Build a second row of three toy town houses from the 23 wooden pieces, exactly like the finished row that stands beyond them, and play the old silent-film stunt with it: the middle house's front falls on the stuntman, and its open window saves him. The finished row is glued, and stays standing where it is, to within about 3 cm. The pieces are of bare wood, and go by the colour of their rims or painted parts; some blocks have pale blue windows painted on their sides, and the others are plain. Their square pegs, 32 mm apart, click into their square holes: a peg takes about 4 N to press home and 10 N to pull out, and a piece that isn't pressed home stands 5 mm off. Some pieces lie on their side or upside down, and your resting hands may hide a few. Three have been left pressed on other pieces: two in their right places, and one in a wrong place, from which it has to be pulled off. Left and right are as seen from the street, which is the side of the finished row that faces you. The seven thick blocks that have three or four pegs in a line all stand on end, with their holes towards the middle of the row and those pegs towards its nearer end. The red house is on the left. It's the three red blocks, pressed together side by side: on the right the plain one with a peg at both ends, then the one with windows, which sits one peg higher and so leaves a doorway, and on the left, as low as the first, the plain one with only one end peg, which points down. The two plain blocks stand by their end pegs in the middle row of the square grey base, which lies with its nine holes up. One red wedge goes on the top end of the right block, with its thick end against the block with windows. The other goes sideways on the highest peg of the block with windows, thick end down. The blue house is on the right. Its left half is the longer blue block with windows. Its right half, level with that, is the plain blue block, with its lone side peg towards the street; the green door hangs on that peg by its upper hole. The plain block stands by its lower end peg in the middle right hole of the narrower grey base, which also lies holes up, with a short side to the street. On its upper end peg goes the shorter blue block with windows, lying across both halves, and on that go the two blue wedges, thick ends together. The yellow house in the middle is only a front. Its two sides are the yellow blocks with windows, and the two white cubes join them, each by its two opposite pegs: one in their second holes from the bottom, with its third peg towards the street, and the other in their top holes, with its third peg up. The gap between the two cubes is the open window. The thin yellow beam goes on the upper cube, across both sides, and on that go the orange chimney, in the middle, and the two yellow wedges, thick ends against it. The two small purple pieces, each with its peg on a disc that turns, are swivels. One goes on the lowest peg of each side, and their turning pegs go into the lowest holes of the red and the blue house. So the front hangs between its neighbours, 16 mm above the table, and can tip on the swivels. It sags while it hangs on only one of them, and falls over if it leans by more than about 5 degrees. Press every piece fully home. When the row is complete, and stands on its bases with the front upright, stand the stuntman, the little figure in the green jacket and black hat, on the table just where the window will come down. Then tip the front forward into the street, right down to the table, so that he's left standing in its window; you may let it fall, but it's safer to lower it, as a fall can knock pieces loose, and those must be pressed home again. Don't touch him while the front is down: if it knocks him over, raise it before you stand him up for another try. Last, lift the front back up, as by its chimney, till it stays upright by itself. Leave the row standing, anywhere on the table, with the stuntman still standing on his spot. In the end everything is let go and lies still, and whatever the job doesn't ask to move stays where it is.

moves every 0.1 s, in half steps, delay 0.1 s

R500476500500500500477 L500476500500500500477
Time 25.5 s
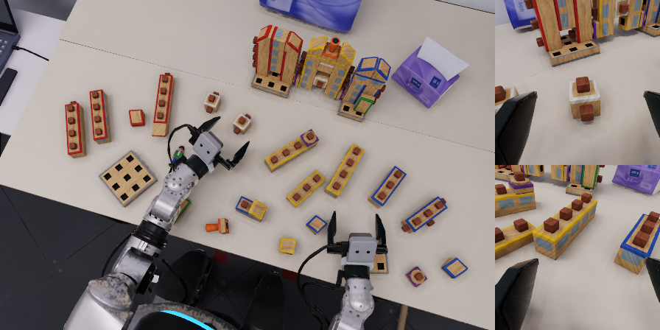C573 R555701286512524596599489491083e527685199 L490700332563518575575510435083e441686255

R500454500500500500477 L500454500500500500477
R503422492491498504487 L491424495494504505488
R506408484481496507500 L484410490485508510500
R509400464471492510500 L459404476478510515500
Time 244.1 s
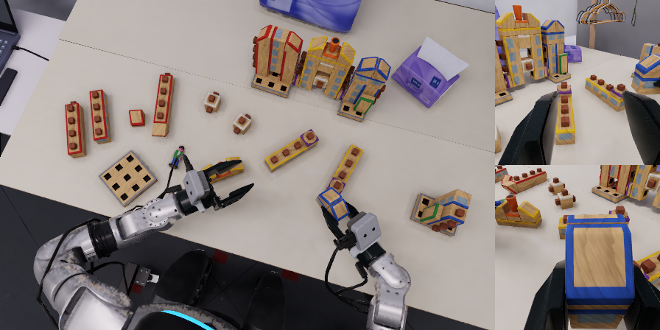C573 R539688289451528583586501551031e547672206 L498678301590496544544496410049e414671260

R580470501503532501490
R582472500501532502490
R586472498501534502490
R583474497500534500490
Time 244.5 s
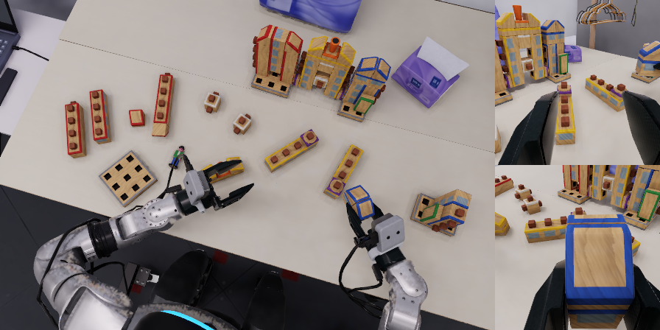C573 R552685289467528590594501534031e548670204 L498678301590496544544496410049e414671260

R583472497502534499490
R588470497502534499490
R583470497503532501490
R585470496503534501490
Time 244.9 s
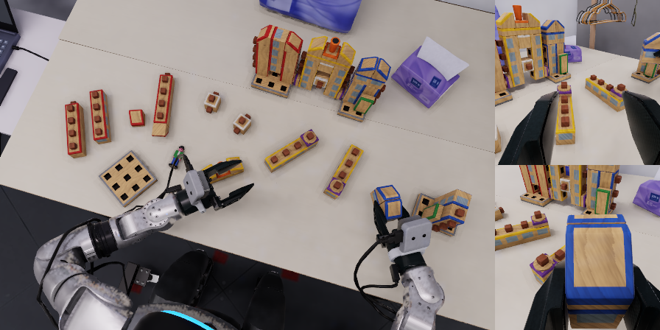C573 R565681289485529595599501516031e550668204 L498678301590496544544496410049e414671260

R588470497502536499490
R583470497502532499490
R584470494502532499490
R590472492502536499490
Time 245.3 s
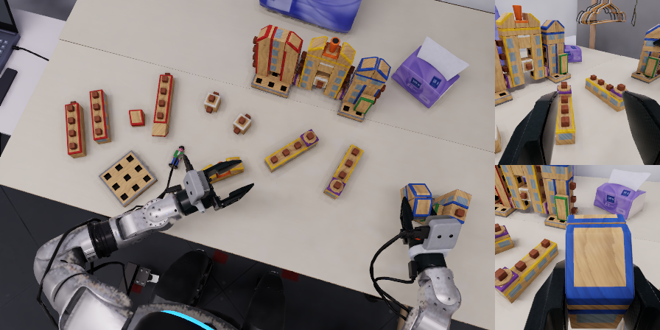C573 R578678290503529596600501497031e551666206 L498678301590496544544496410049e414671260

R581474494502534499490
R577476493502532499490
R572478492501528497490
R566480490501526497490
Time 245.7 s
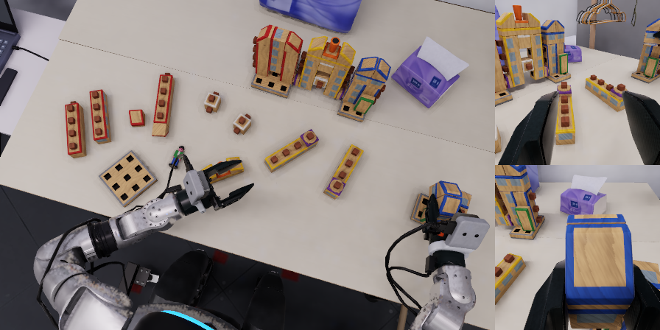C573 R591675290520528594598502479031e552664210 L498678301590496544544496410049e414671260

R557484490499522498490
R542486491499516498490
R534492492501514497490
R530498492500514496490
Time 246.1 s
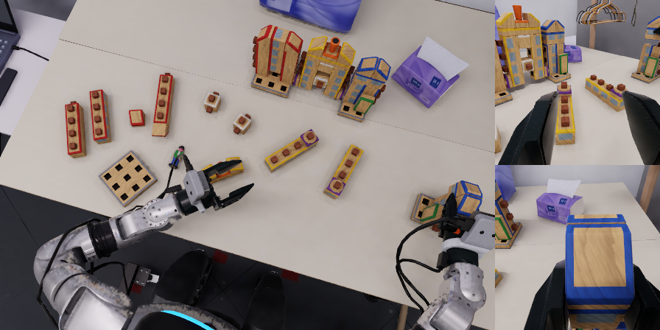C573 R598674289529529591595502469031e553663212 L498678301590496544544496410049e414671260

R529496495502512495490
R525494497503510496490
R523496498501510497490
R521498497501510497490
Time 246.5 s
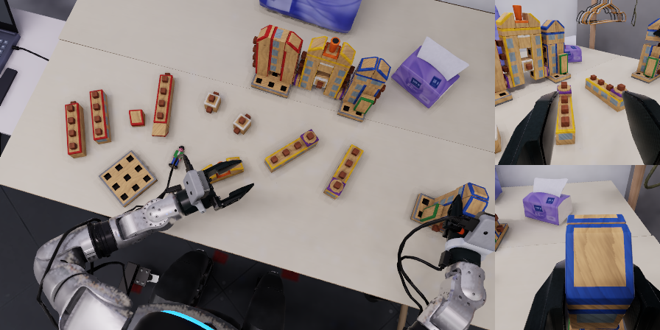C573 R602676288535529589593502463031e553663214 L498678301590496544544496410049e414671260

R521496497501508497490
R516492497501506497490
R512492497
R506492499
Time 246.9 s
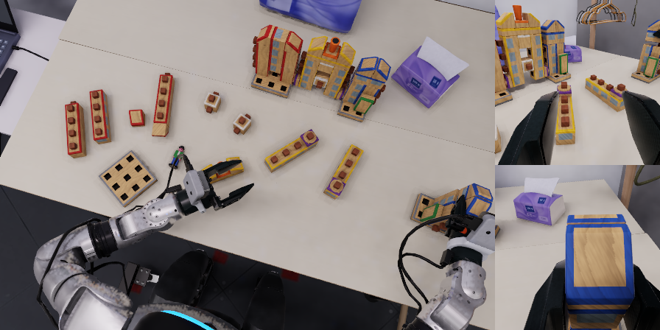C573 R604676288538529588591502459031e553663215 L498678301590496544544496410049e414671260

R506492499
R505492497
R505492497
R504492498
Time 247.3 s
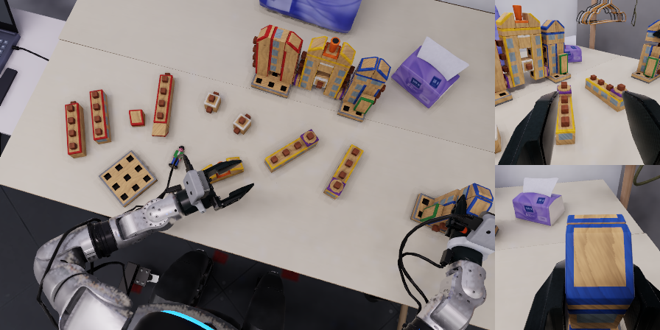C573 R604676288539529587591501459031e553663215 L498678301590496544544496410049e414671260

R504492498
R502492499
R502496499
hold
hold
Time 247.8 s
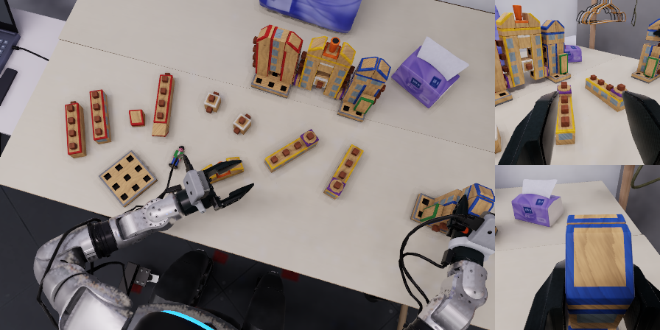C573 R605676288539528587591501459031e553663215 L498678301590496544544496410049e414671260

hold
R497496504502498499490
R493494508504496498490
R495494507504496498490
R495498507
R495504504
R497510504
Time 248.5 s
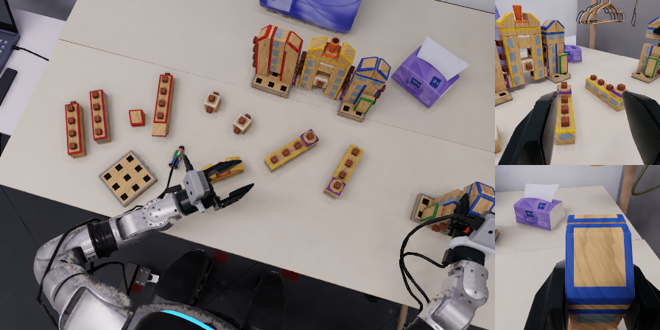C573 R604674289539526588591500460031e553663215 L498678301590496544544496410049e414671260

R496512502
R496512502
R495510503
R495516503
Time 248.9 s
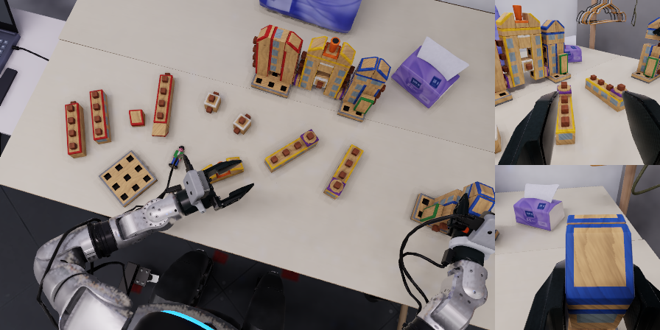C573 R605675289539526588591500460031e552663215 L498678301590496544544496410049e414671260

R495518503
R496518500
R497516499496498502490
R496514500
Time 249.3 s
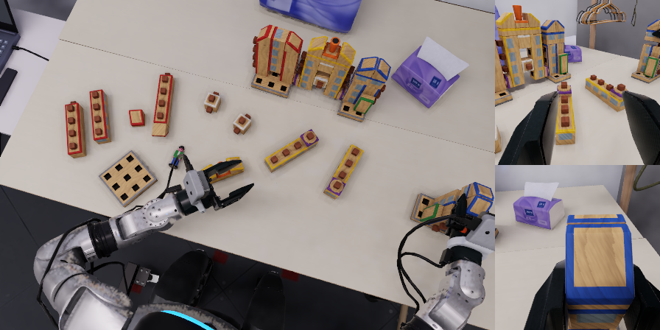C573 R604676289539526589592500460031e552663215 L498678301590496544544496410049e414671260

R496514500
R496512500
R496512500
R496512500
R496512500
R497512499
R497512499
R497510499
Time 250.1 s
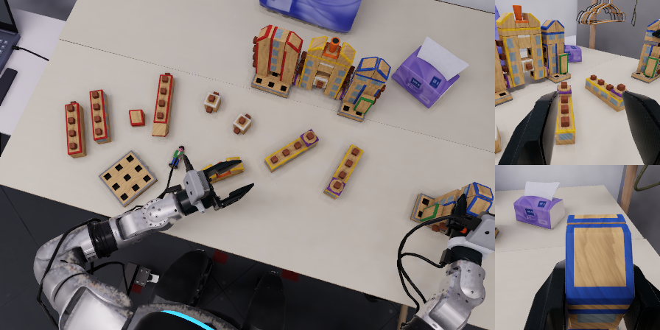C573 R604676289538526589592500460031e552663215 L498678301590496544544496410049e414671260

R497504499
R500498500500500500490
R500492500
R498490501
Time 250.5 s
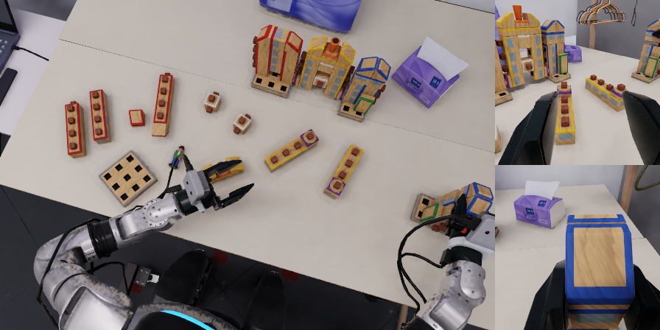C573 R604676289538526589592500460031e552663215 L498678301590496544544496410049e414671260

R496488502501500502490
R500488500
R502488499
R503486501
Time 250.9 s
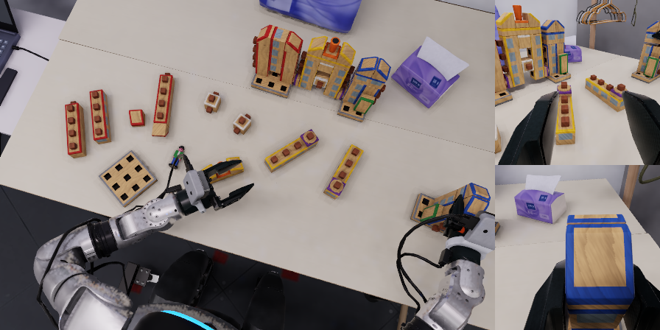C573 R604677289537529588592500461031e552663215 L498678301590496544544496410049e414671260

R504486503505500497490
R504486503505500497490
R505488502505502497490
R505490502505502497490
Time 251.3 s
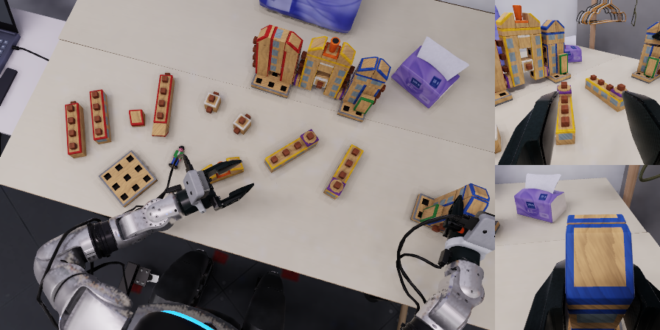C573 R603678289537529588592500461031e552663215 L498678301590496544544496410049e414671260

R503494501
R503496501
R502498499
hold
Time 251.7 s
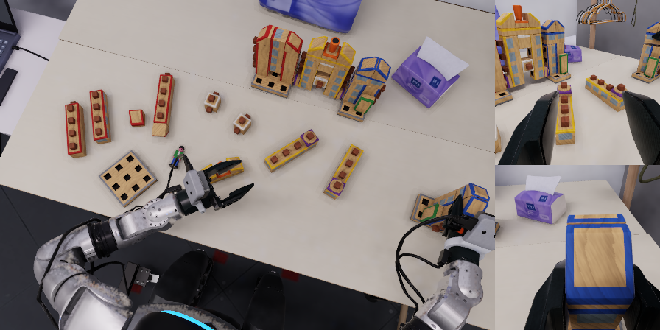C573 R604678289538528588592500461031e552664215 L498678301590496544544496410049e414671260

hold
hold
hold
hold
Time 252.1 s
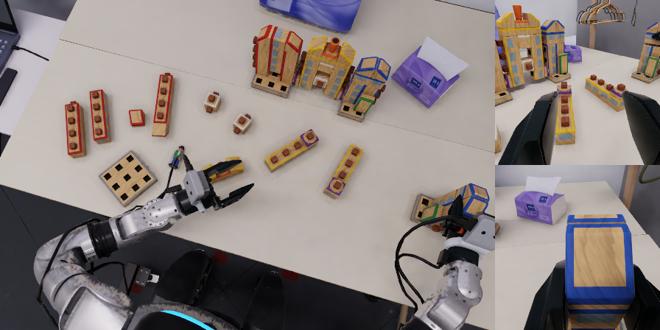C573 R604678289538527589592500461031e552664215 L498678301590496544544496410049e414671260

hold
R502504499498500501490
R499510498
R499516498497500504490
R498520496
R497524495495500504490
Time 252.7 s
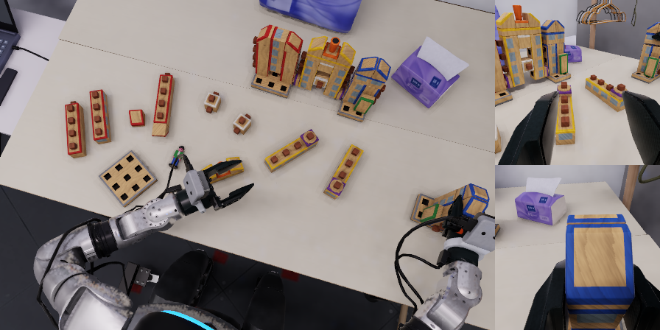C573 R604678289538527589592501461031e552664215 L498678301590496544544496410049e414671260

R496526495493500504490
R497524495493500504490
R496530493493500504490
R496534493492500506490
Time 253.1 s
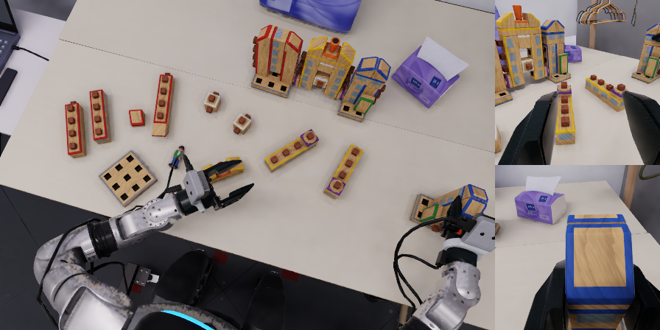C573 R603679289538526589592501461031e552665215 L498678301590496544544496410049e414671260

R496540491490502507490
R496544491488502508490
R493548490487502509490
R494554487485502510490
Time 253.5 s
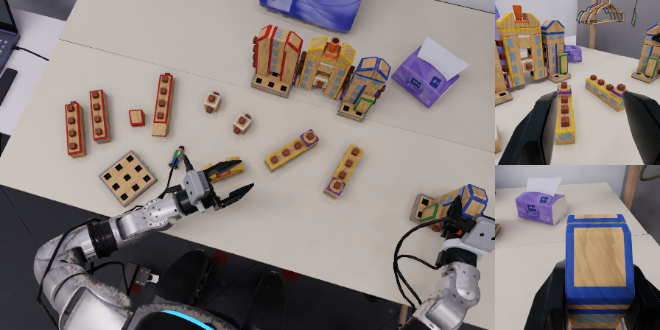C573 R603679289537526589592501461031e552665215 L498678301590496544544496410049e414671260

R492556488485502510490
R491562487483502511490
R500500500500500500490
hold
R499508498
R498512496
R500512496496500502519 L490504507496494502500
R499512498496500502519 L478508513491488504500
R499510498496500502515 L459514525485478510491
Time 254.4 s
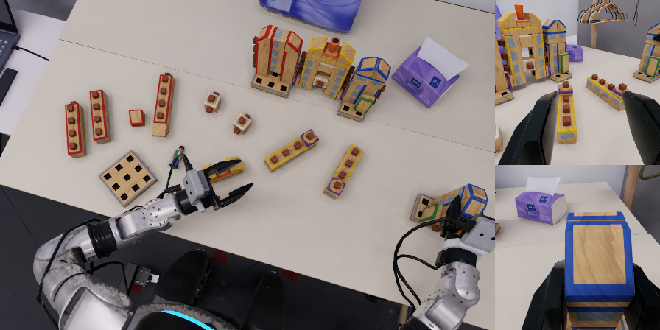C573 R603681288537528589592502461040e552665215 L497679301589497545545495411049e414670260

R502486504 L445516534479472512492
R502482504 L436518538478468513495
R502484504 L432518542477466511500
R502488504 L454512529484476508500
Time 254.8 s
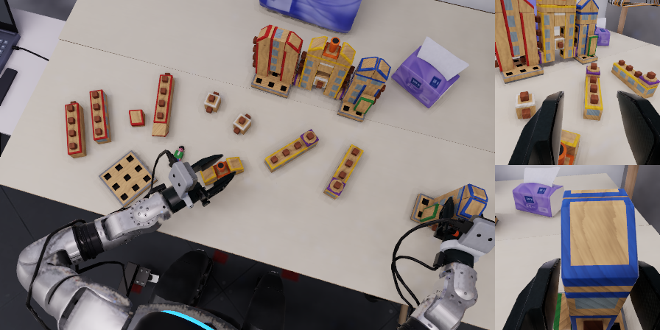C573 R603682288537529588592502461048e551665215 L487682307580510560560490421041e409666258

R498486492 L452512530484476508500
R493484481 L443516534480472510500
R492486484 L450514529484478508500
R486476476 L450514529484476508500
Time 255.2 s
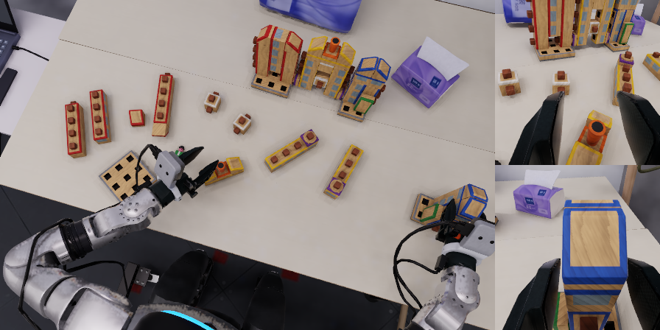C573 R603680286538528588592499461048e552665212 L477684313569521570573487432041e406661257

R482466462 L439518534481472511500
R484470468 L450516529485476510500
R488476488 L448516530483476511500
R498490496 L437520535481472511500
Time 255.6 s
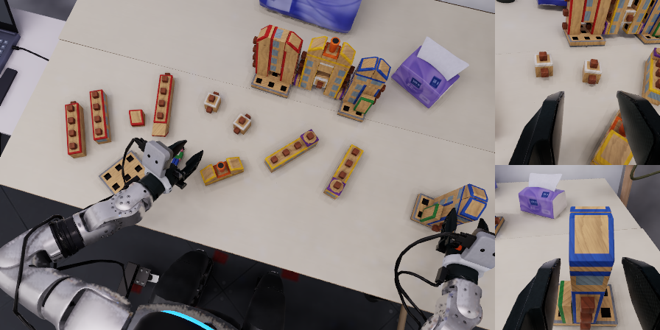C573 R600675281537528588592499461048e552665206 L469687318557531576582486444041e405658258

R502500495 L444518532485476510500
R503502496 L442518533483474511500
R503502496 L432520538480470514500
R503502496 L444514532486476512500
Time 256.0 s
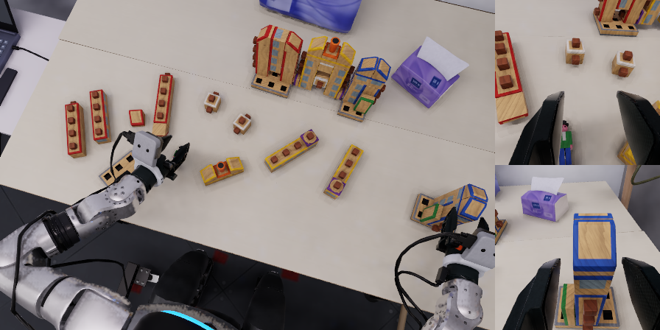C573 R600675281537528589592500461048e552665205 L460690323544542580590486458041e404655259

R503502496 L441516533485474510500
R503502496 L432518538482470513500
L442514533486476512500
L440516532484474512500
